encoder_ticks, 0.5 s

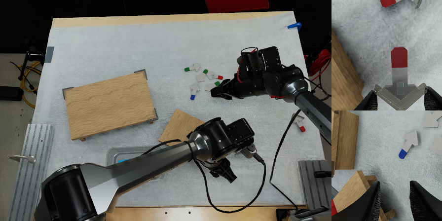R joints 15 94 -58 34 -37 -7, 352 -90 104, 17 65 -74, 33 -74 -58, 29. L joints -63 103 -76 66 1 -23, 160 -56 74, 1 -8 -100, -76 -65 5, 44. Camera 18 48 837, 36 2 -93, -1 -100 -2
2221,3118,1385,2437,1629,1969,29,1331,3220,1182,2794,2061,1782,44

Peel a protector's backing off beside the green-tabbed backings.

2248,3151,1346,2437,1529,1831,29,1511,3099,1283,2756,2160,2037,0
